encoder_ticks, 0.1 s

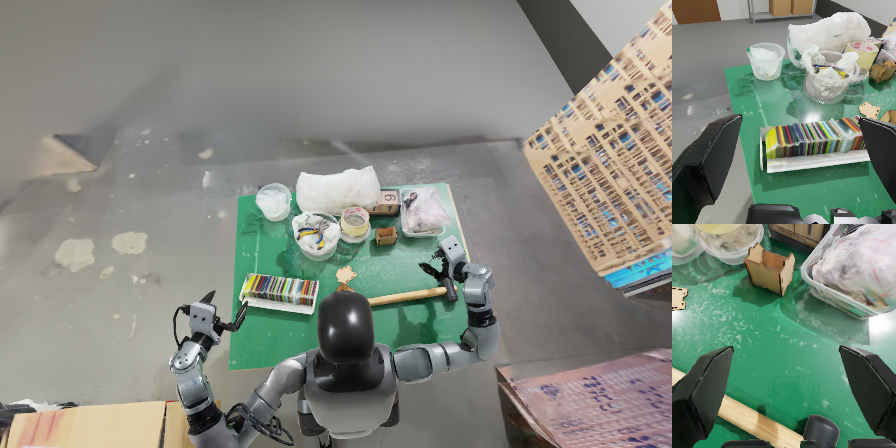R joints -29 -74 -31 -13 37 79 62, 293 -255 121, 63 44 -64, 51 -85 -8, 75. L joints 67 52 115 -23 -99 48 -47, 157 285 223, 90 -34 -28, -35 -94 3, 82. Camera -127 39 1052, 51 -2 -86, -4 -100 0
1719,1210,1697,1895,2469,2945,2758,75,2811,2645,3356,1784,919,2596,1513,82

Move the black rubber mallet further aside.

1827,1241,1676,1859,2465,2767,2874,70,2811,2645,3356,1784,919,2596,1513,82
